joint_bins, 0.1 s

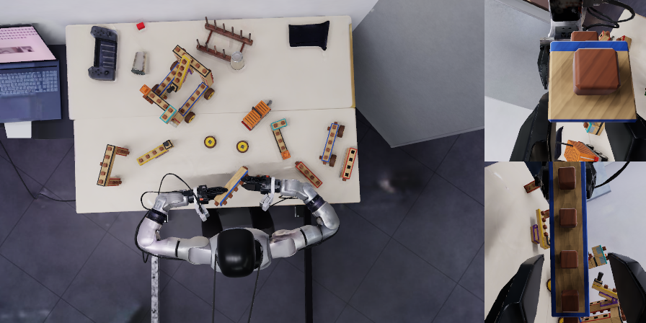R joints -30 -70 30 -21 8 -40 19, 221 -31 215, 18 98 -8, 41 0 91, 51. L joints -33 82 -37 -16 -10 -57 -14, 193 41 222, 3 -100 -4, -39 2 -92, 31. Camera 240 -24 1505, 5 -1 -100, -9 -100 0

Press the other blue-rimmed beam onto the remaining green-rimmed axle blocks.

128 128 128 128 128 128 128 154 129 128 129 128 128 128 128 0
